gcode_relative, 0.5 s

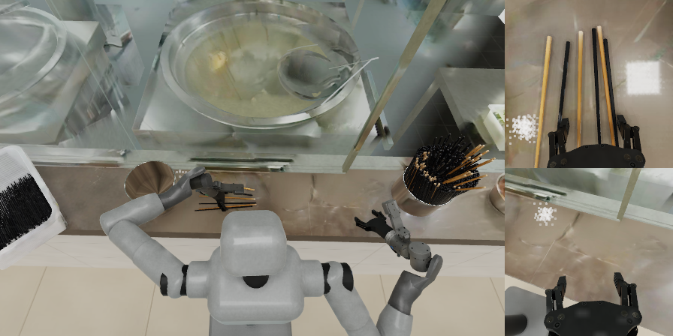R 260 -441 185, 77 27 -58, 35 -93 3, 72. L 406 118 19, 12 -34 -93, -99 -2 -12, 72. Camera -155 24 1202, 53 -2 -85, -1 -100 2

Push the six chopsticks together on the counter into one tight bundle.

T2 G91 G1 X21.1 Y-2.5 Z0.7 A2.6 B-0.2 C-3.3 S72.4
